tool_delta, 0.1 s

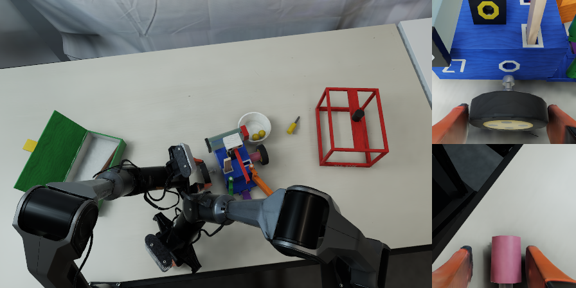R -155 851 57, -45 80 -39, -63 2 77, 35. L -66 833 263, 72 64 27, 34 2 -94, 57. Camera 867, -3 92 39, 100 4 0

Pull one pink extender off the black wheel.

R500500489500500500501 L500500500500500500459
